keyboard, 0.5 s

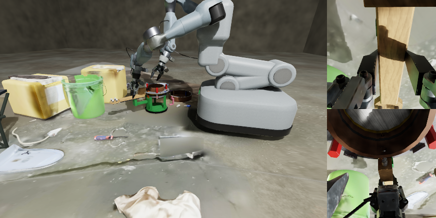R -81 329 1359, -45 85 -28, 53 0 -85, 101. L -249 441 1253, -22 96 -15, 59 1 -81, 30. Camera 603, 0 40 92, 100 0 0

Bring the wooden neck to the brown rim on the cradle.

L> d3 w2 x30
